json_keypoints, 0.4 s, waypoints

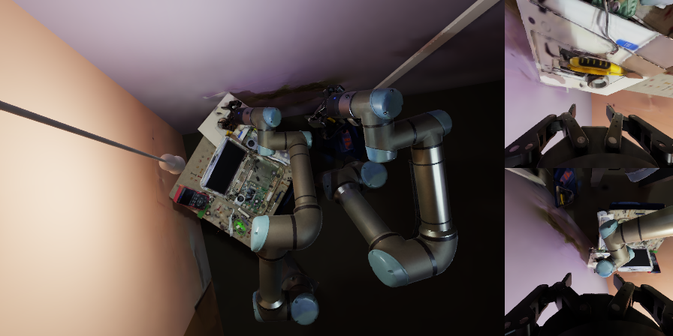R 371 -362 435, 50 -1 -87, -1 100 -1, 88. L 708 -245 107, 74 18 -64, -24 97 0, 68. Camera 413 -6 1375, 4 -7 -100, -88 -48 0
{"right": {"points": [311.9, -361.4, 538.8, 371.7, -416.1, 435.2, 371.0, -308.5, 434.0]}, "left": {"points": [618.6, -267.2, 184.1, 697.4, -202.5, 107.0, 718.5, -287.6, 107.1]}}

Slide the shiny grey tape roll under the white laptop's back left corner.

{"left": {"points": [613.9, -249.7, 131.8, 685.5, -185.9, 47.1, 706.7, -271.7, 46.5]}}
